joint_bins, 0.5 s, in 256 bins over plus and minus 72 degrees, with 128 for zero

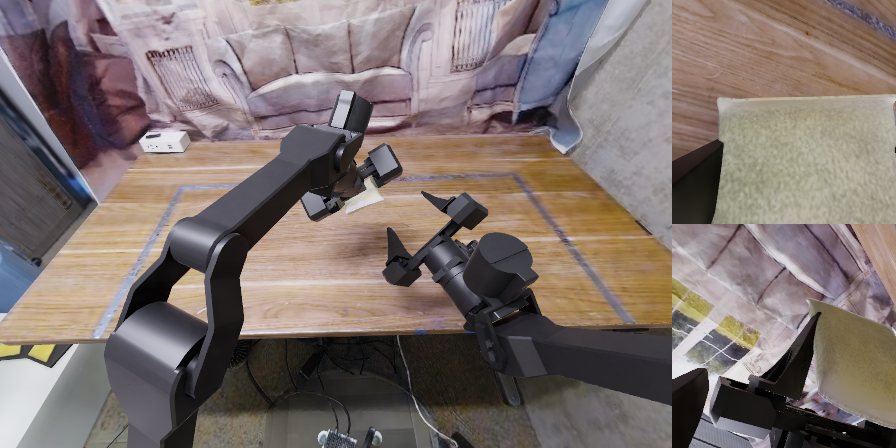R joints 21 93 34 59 2 129, 423 -92 191, 94 33 1, -20 60 -78, 85. L joints -27 125 119 -43 -1 -46, 516 -11 169, 58 -28 -76, 18 -87 45, 62. Camera 67 43 546, 69 -1 -72, -4 -100 -2

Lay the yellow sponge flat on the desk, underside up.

105 100 129 78 121 75 253 124 136 97 183 111 179 161
